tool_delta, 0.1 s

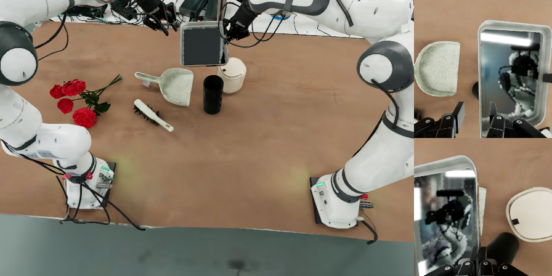R 94 711 825, -46 89 -2, 89 46 4, 6. L -138 651 813, 47 88 1, 88 -47 3, 35. Camera 1030, 1 89 45, 100 -1 0

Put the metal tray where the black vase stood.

R500500500500500500494 L501500538499502500499
